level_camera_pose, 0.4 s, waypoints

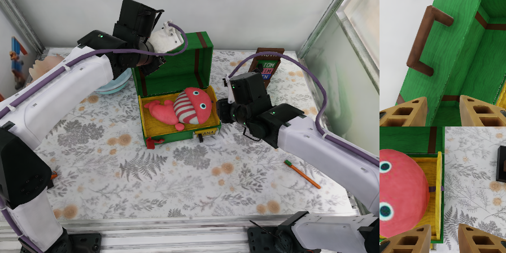R 141 544 374, -17 72 67, 97 2 23, 24. L -76 456 492, 19 65 74, 52 57 -63, 29. Camera 702, 5 88 48, 100 -6 0
R535636344483572567597502523024 L481614373519565574552557437029

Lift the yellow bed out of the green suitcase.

R533637344484571569598501521024 L475618364506570571583536457029
